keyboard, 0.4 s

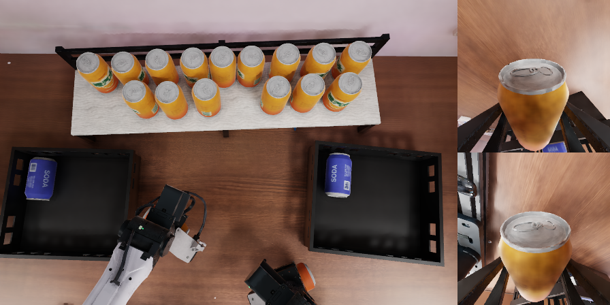R 140 782 -174, 17 98 5, -40 2 92, 66. L -170 783 -38, -12 99 6, -55 -1 -84, 66. Camera 849, -1 98 19, 100 1 0

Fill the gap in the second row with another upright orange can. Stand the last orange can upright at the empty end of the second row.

R> a4 r2 w5 i1 e1 j1 x41 L> a2 r2 w5 q1 l1 x42
